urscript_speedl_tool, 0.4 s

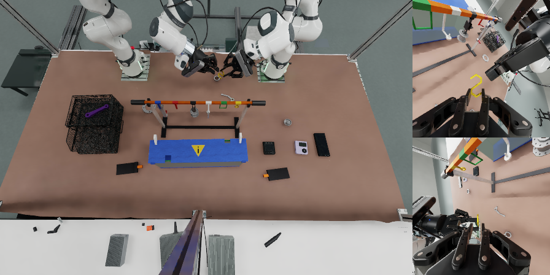R 50 717 605, 71 70 2, -70 71 6, 27. L 100 754 623, -71 70 2, -55 -57 61, 31. Camera 1050, 0 95 31, 100 0 0

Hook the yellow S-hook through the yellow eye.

speedl(in_tool([-0.001, 0.001, 0.026, 0.00, 0.00, 0.00]), a=5) # right
rq_move(177) # right
speedl(in_tool([0.000, 0.000, 0.000, 0.00, 0.00, 0.00]), a=5) # left
rq_move(255) # left
